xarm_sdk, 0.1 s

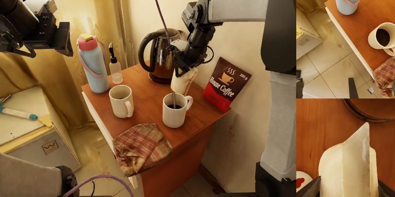R 426 -93 128, 23 21 -95, 64 -77 -1, 46. L 271 269 308, 47 -1 -88, -2 -100 0, 89. Camera -110 31 510, 72 1 -69, -1 -100 -3
right.set_servo_cartesian([426.0, -92.6, 128.4, -179.4, -18.0, 39.6])
right.set_gripper_position(435)
left.set_servo_cartesian([271.1, 269.1, 307.9, 179.8, -27.8, -1.2])
left.set_gripper_position(840)

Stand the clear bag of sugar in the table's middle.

right.set_servo_cartesian([419.3, -47.0, 162.5, -180.2, -21.3, 50.2])
right.set_gripper_position(382)
left.set_servo_cartesian([271.1, 269.1, 307.9, 179.8, -27.7, -1.2])
left.set_gripper_position(850)
